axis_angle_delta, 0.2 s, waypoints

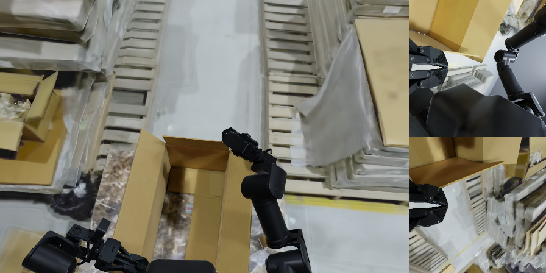R 655 -103 418, 68 47 -56, 73 -49 48, 0. L 140 116 414, -26 -92 -30, -87 9 48, 0. Camera 63 -50 1466, 48 2 -88, 7 -100 1

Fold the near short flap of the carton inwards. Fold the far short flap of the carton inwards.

right position: 0.1 0.2 -0.6; rotation: -0.80 -0.58 -0.14 0.2
left position: 0.1 -0.3 -0.6; rotation: 0.70 -0.65 -0.29 1.3
